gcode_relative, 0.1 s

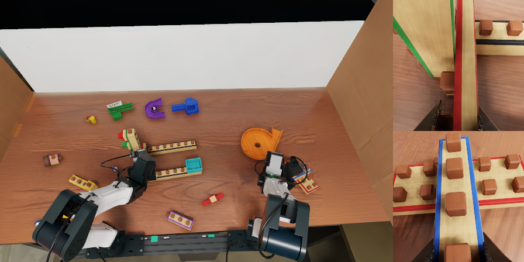R 218 -419 60, 27 -70 -67, -91 -41 6, 31. L 296 170 52, 72 8 -69, 12 -99 1, 27. Camera -150 -30 964, 56 -2 -83, -4 -100 0

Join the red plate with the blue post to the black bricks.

T1 G91 G1 X9.5 Y9.2 Z10.5 A3.6 B-0.1 C1.1 S0.0
T2 G91 G1 X0.0 Y0.0 Z0.0 A0.0 B0.0 C0.0 S0.0
